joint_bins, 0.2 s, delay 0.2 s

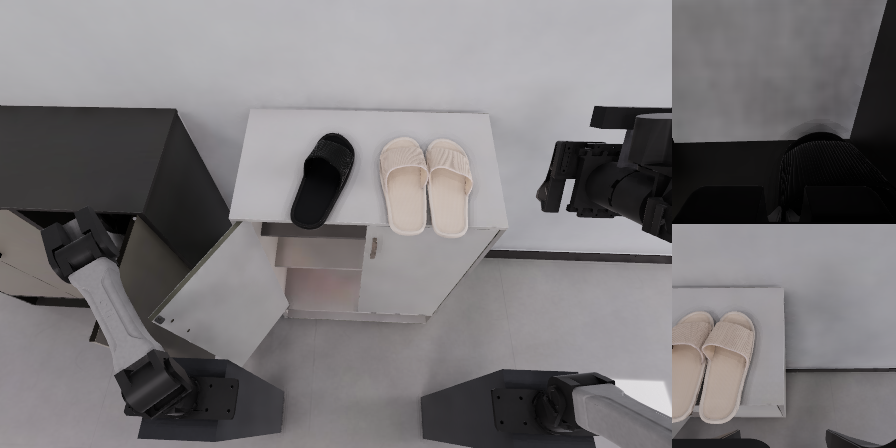R joints 8 66 73 -49 6 5, 298 -305 211, 74 0 -68, 0 -100 0, 73. L joints 39 175 100 62 42 8, 530 619 -214, 98 -6 -17, -6 -100 2, 2. Camera -33 37 736, 46 3 -89, 4 -100 -1

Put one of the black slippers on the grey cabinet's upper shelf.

128 128 128 128 128 128 255 128 128 128 127 129 129 84
